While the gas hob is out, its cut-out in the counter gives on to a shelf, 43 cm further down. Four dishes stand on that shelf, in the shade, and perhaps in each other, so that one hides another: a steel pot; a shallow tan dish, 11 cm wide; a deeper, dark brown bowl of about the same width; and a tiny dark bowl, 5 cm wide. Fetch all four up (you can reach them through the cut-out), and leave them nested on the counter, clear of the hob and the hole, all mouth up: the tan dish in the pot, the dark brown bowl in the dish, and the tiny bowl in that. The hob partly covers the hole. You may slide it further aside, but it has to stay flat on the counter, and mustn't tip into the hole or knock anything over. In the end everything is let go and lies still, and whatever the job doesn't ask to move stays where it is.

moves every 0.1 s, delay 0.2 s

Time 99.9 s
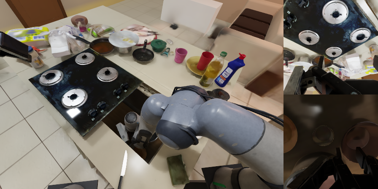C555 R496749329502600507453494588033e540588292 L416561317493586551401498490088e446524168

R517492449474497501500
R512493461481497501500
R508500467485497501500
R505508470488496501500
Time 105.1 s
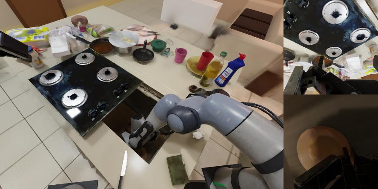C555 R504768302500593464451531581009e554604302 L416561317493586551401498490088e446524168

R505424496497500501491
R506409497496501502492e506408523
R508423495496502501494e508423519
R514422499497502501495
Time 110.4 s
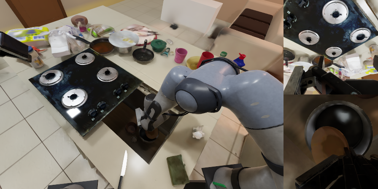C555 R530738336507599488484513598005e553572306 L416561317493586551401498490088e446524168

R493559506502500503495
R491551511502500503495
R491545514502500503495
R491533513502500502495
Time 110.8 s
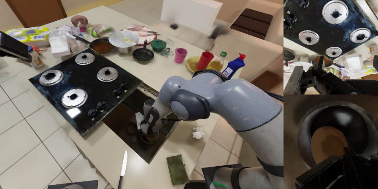C555 R530751336507599488484513598005e553583306 L416561317493586551401498490088e446524168

R494524510
R496518506
R497517505
R498516504501500502514
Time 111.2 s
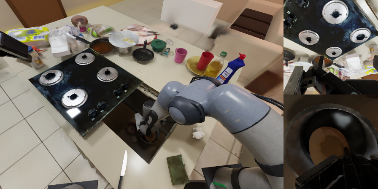C555 R528756338507599489484512598005e553589305 L416561317493586551401498490088e446524168

R498516503501500502514
R498516503501500502514
R498513503
R497508503
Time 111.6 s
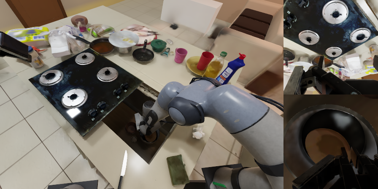C555 R528758338507599489484512598019e553591305 L416561317493586551401498490088e446524168

R496501503
R495496502
R497495500
R499496498
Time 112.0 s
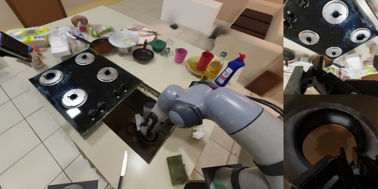C555 R528761339505599491484510598019e554595305 L416561317493586551401498490088e446524168

R501496498
R501496498
R501486499
R501475500
R499458501500502500500
R497442501500505500500
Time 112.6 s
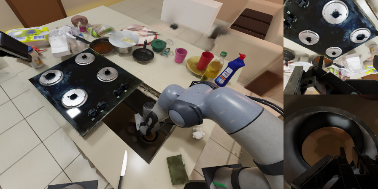C555 R527760340504599491484510598019e554592306 L416561317493586551401498490088e446524168

R490448501499512502509
R485459501499519503509
R481475501499524505509
R480489501500527505500
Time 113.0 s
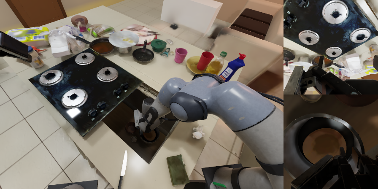C555 R522748343501600492491508599027e554585307 L416561317493586551401498490088e446524168

R478498503500528505500e495503496
R476502505501528505500
R473505508501527506500
R470509511502527506500
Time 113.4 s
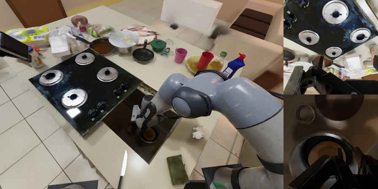C555 R516744345494600493516508598028e554582307 L416561317493586551401498490088e446524168

R470513511502527506500
R472516511502526505500
R478515509502520504500
R480515508502517503500
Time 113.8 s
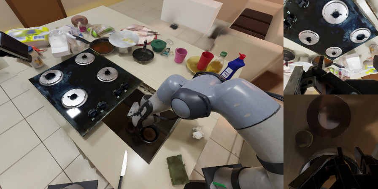C555 R508745348486599496540509591028e553584306 L416561317493586551401498490088e446524168

R482513506502515503500
R483512506501514503500
R485510505501513503500
R487509505501511502500
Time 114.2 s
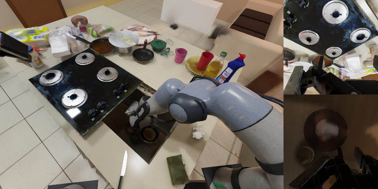C555 R504747350483599499552510585028e553588305 L416561317493586551401498490088e446524168

R488509505502510502500
R488510504502510502500
R488510503502510502500
R491509502501508501500
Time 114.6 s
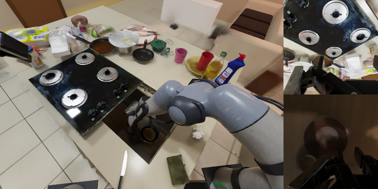C555 R501748351481598501559510580028e552591304 L416561317493586551401498490088e446524168

R493508501501506501500
R495507501501504500500
R496506501501504500500
R496505500501503500500
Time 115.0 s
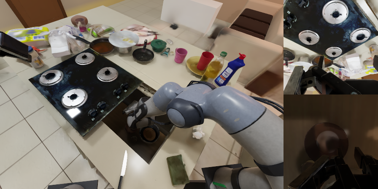C555 R500749352480598502562511578028e552592304 L416561317493586551401498490088e446524168

R497505500501503500500
R498505500
R499504501
R501503502
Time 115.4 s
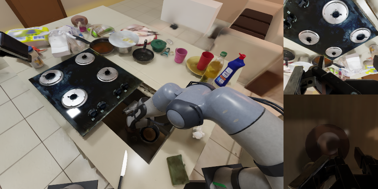C555 R498749351480598503564511576028e551593303 L416561317493586551401498490088e446524168

R501501502
R501500502
hold
hold
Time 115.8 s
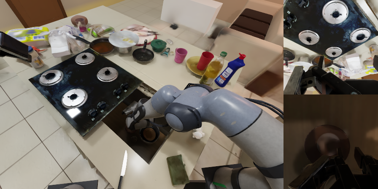C555 R498750352480598504564510576028e550594302 L416561317493586551401498490088e446524168

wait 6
R501507500
R502516500
R501523501
R501529502
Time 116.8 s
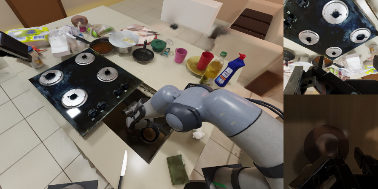C555 R499751352480598504564510576028e550595302 L416561317493586551401498490088e446524168

R499528502
R498526502
R497522502
R496519502
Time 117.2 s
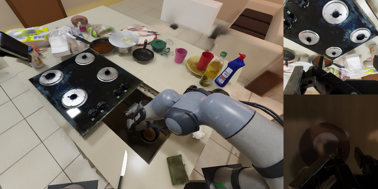C555 R500757351480598504564510576028e551601300 L416561317493586551401498490088e446524168

R496513502
R496509502
R496505502
R497503501
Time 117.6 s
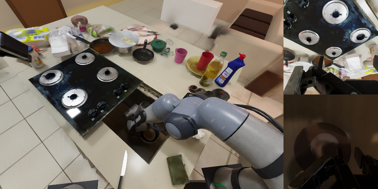C555 R499762351479598504565511575028e552607299 L416561317493586551401498490088e446524168

R498502501500499499472
R499502501500499499472
R499502500500499499472
R499502500500499499489
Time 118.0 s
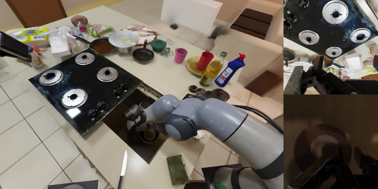C555 R499762352479598504565511575011e552608298 L416561317493586551401498490088e446524168

R500503499500499499492
R501503499500499500492
R502503499500499500492
R502503499
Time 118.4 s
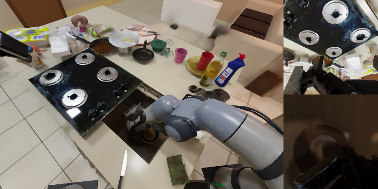C555 R498762352480598503564510576008e552608298 L416561317493586551401498490088e446524168

R502503499
R502503498
R502503498
R502492498
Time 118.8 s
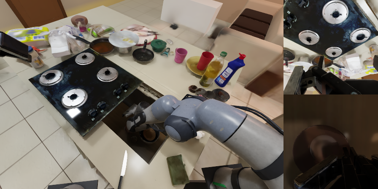C555 R498762352480598504564510576008e552608298 L416561317493586551401498490088e446524168

R501481497
R501461496
R501441496e487430515
R502420494499499500493e487408517
R503429492
R507421488497497499495
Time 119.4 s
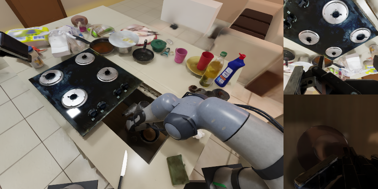C555 R497755354480598506564509576005e551601299 L416561317493586551401498490088e446524168

R517432483497489498495
R526441479497482497495
R533455477497476496495
R536467477497473496495
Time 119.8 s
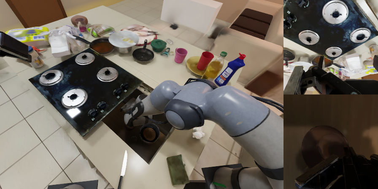C555 R497740354481598504558508581005e549585302 L416561317493586551401498490088e446524168

R536475477497472496495
R534479478497472496495
R531480479496472497495
R529479480496471497495
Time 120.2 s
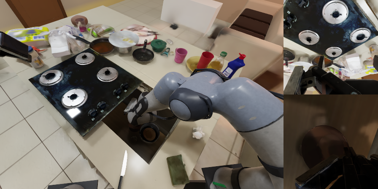C555 R505736351485599500539506592005e551578304 L416561317493586551401498490088e446524168

R529478481497471497495
R529478482497471497495
R529478481497472497495
R528478482497473497495
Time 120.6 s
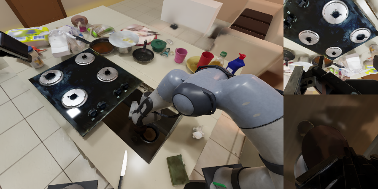C555 R513737347491599494510507599005e553575306 L416561317493586551401498490088e446524168

R523478484497479498495
R520478485497482498495
R518478487497484499495
R517478487498485499495
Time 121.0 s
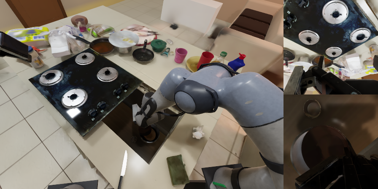C555 R519737344496600492488508599005e554573307 L416561317493586551401498490088e446524168

R516479488498486499495
R514479489498489499495
R513479489498489499495
R513478489498488499495
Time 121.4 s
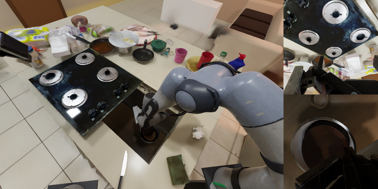C555 R522737343498600491477508597005e555573307 L416561317493586551401498490088e446524168

R512478489498490499495
R510478490498492500495
R508478490498495500495
R507478491498496500495
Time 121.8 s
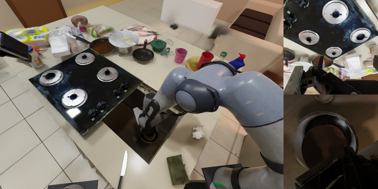C555 R524738342500600491470509595005e555573307 L416561317493586551401498490088e446524168

R506478492498496500495
R506478492498496500495
R506478492498496500495
R506479492498498500495
